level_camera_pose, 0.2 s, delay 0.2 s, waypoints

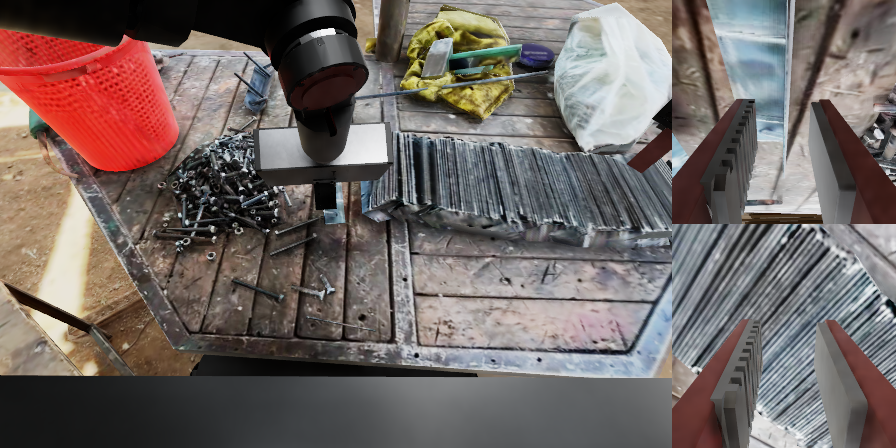R 382 277 283, -1 100 1, -83 0 -56, 20. L -17 363 322, -3 87 50, -100 1 -8, 20. Base. Head 0 57. Camera 417, 0 84 55, 100 -1 0
R596569321499600501417500444020 L496591330497587550400501492020 B500500500 E500500

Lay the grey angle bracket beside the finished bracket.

R595569321499600501417500444019 L496594330496587550400500492020 B500500501
